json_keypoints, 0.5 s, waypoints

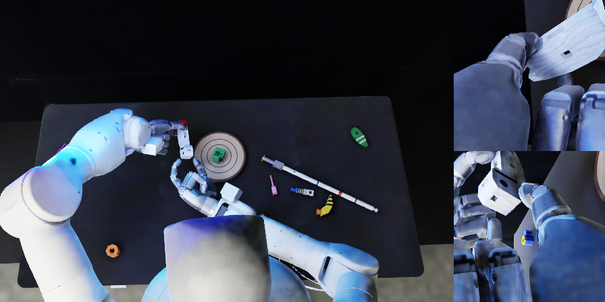R 457 108 146, 98 15 8, 17 -89 -41, 36, tips -49 -71 202, -47 -117 202, -26 -75 100, -5 -78 94, 13 -85 83. L 549 129 148, 15 -90 -41, -3 41 -91, 35, tips -44 75 197, -45 119 198, -25 77 99, -4 79 94, 15 84 84. Camera 67 -8 1231, 36 0 -93, -1 -100 -1
{"right": {"points": [339.1, 89.1, 135.7, 452.3, 132.8, 157.1, 462.2, 82.5, 134.0], "thumb": [-48.8, -71.2, 202.0], "index": [-46.5, -117.2, 201.8], "middle": [-25.7, -75.4, 100.1], "ring": [-4.7, -78.0, 93.8], "little": [13.4, -84.8, 83.4]}, "left": {"points": [531.0, 236.5, 197.1, 548.4, 140.0, 122.5, 550.0, 117.3, 172.6], "thumb": [-44.4, 74.8, 196.8], "index": [-45.1, 119.3, 198.1], "middle": [-24.6, 76.5, 99.4], "ring": [-4.3, 78.6, 94.1], "little": [14.8, 84.2, 84.0]}}

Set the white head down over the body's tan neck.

{"right": {"points": [289.4, 110.0, 109.7, 371.2, 195.2, 146.0, 402.4, 145.4, 144.7], "thumb": [-48.4, -72.1, 201.8], "index": [-46.2, -116.3, 201.6]}, "left": {"points": [530.9, 236.4, 197.1, 548.8, 132.8, 138.4, 549.4, 124.5, 156.6], "thumb": [-44.4, 74.5, 196.9]}}
